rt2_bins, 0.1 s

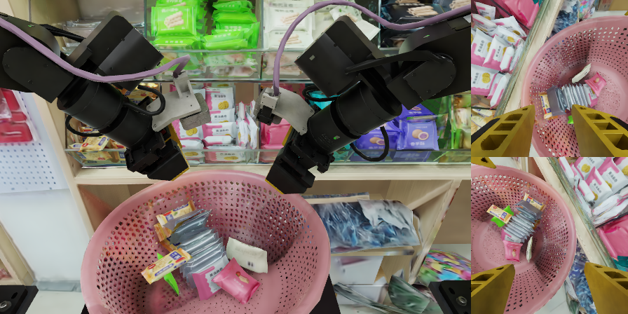R 166 -80 138, 42 52 -74, 89 -40 22, 78. L 174 85 143, 42 -49 -76, -90 -36 -26, 42. Camera -247 -9 416, 84 0 -55, 0 -100 -1

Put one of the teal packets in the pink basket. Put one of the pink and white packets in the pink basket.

0 142 112 129 104 122 132 46 147 125 125 159 124 122 145
